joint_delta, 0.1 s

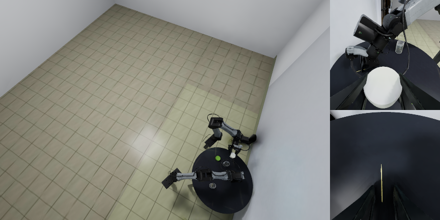R joints 50 146 118 -25 -2 -4, 397 179 405, 36 49 -80, 82 -58 1, 32. L joints 27 61 36 -48 73 72, 228 246 576, 51 -81 -29, -84 -54 2, 48. Camera 40 -434 2056, -36 30 -88, 65 76 0

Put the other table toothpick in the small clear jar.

R500500500500500500468 L500500500500500500489
